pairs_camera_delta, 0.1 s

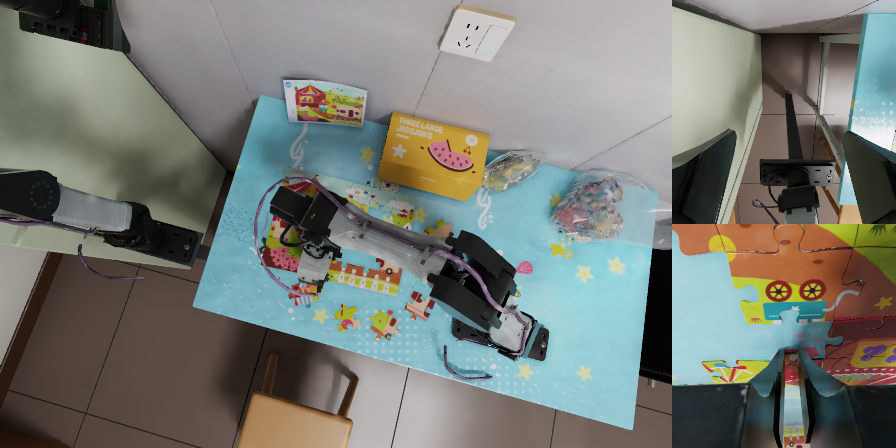R -12 -2 834, -1 17 98, -97 -24 3, 10. L -385 -301 594, 14 -29 95, 97 24 -7, 87. Camera 832, 0 -18 -98

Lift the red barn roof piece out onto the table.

R: position x=-5 y=-10 z=-37 rotation rx=+2.1 ry=-3.9 rz=+0.7 grip=-5 | L: position x=+0 y=+0 z=+0 rotation rx=+0.0 ry=+0.0 rz=+0.1
